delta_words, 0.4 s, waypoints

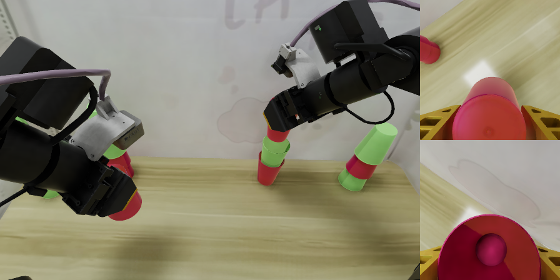R 154 325 404, -35 78 52, 83 0 56, 59. L -139 331 235, 30 87 40, 80 0 -60, 46. Camera 544, 2 71 71, 100 -2 0

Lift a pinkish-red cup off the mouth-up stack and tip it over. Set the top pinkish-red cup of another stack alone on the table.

R right 0 close 11 L right 11 down 62 near 34 cw 5 close 10
